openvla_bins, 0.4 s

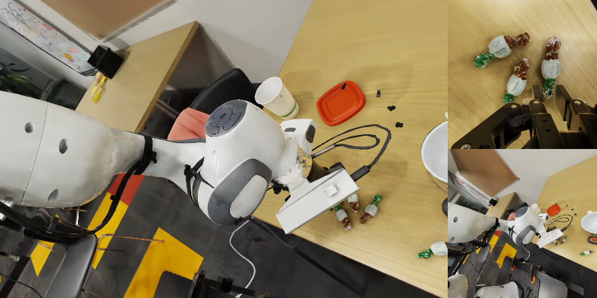R 228 109 632, 66 45 59, -72 60 34, 21. Camera 604, -67 -45 -60

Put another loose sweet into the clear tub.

131 132 131 128 128 128 63
